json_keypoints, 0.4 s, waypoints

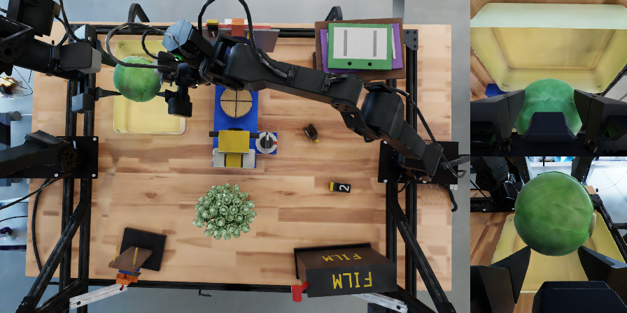R 182 183 139, 2 81 -59, 100 -2 0, 57. L 182 289 144, -1 -56 -83, 100 1 -1, 59. Camera -14 -5 737, 3 2 -100, 2 -100 -2
{"right": {"points": [180.2, 86.2, 209.4, 143.6, 184.0, 138.9, 220.6, 182.5, 138.9]}, "left": {"points": [182.8, 356.1, 244.1, 221.8, 289.7, 143.8, 142.4, 289.1, 144.8]}}

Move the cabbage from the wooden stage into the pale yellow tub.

{"right": {"points": [179.8, 93.1, 213.4, 144.3, 192.9, 145.5, 219.8, 191.4, 145.8]}, "left": {"points": [182.9, 360.7, 244.9, 220.6, 292.6, 145.7, 142.8, 292.6, 146.6]}}
